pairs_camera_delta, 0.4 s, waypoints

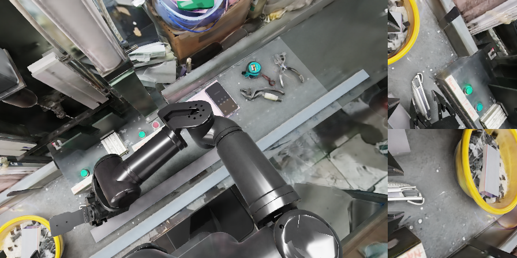R -363 283 656, -64 34 69, -30 -94 18, 47. L -455 329 493, 0 -36 93, 100 0 0, 83. Camera 759, 0 -20 -98

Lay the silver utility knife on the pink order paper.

R: position x=-1 y=+11 z=+37 rotation rx=-0.3 ry=-0.3 rz=-0.6 grip=+1 | L: position x=+0 y=+0 z=+0 grip=+1
